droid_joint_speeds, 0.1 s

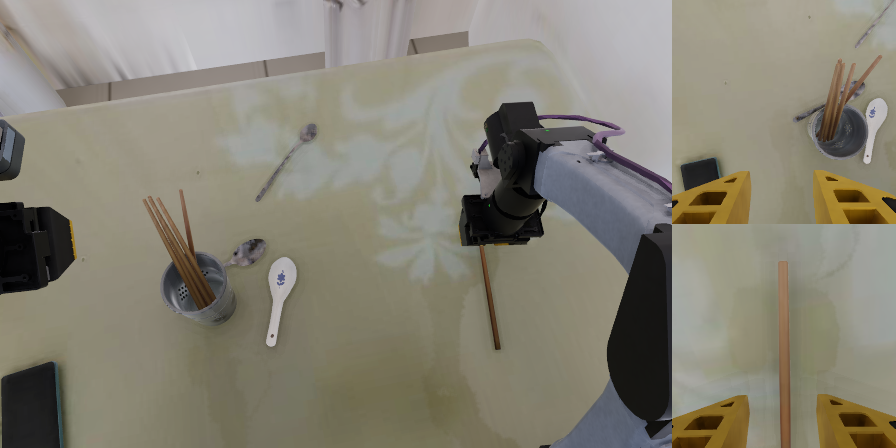R joints -1 111 74 -53 0 3, 346 -234 27, 1 0 -100, -7 -100 0, 30. L joints 13 78 98 -84 6 10, 277 274 303, 45 -1 -89, 1 -100 2, 28. Camera 97 19 698, 40 -4 -92, -9 -100 0

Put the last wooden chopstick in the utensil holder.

[0.00, -0.01, -0.02, 0.03, 0.00, 0.01, 0.67, 0.00, 0.00, 0.00, 0.00, 0.00, 0.00, 0.70]
